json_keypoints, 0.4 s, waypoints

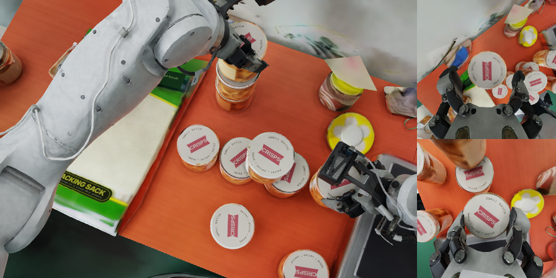R 426 -205 106, 22 51 -83, 92 -39 1, 88. L 604 24 256, 41 -38 -83, -69 -73 -1, 109. Camera 230 9 936, 27 5 -96, 20 -98 0
{"right": {"points": [399.0, -266.4, 205.7, 375.7, -184.1, 105.6, 475.6, -226.3, 106.4]}, "left": {"points": [555.0, 70.3, 355.1, 560.3, -22.4, 255.5, 648.6, 70.9, 256.2]}}

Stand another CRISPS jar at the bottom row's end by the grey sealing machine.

{"right": {"points": [397.1, -265.3, 170.6, 392.3, -190.6, 70.9, 454.4, -217.0, 71.0]}, "left": {"points": [554.3, 70.5, 331.2, 559.9, -20.7, 231.3, 646.2, 70.1, 231.8]}}
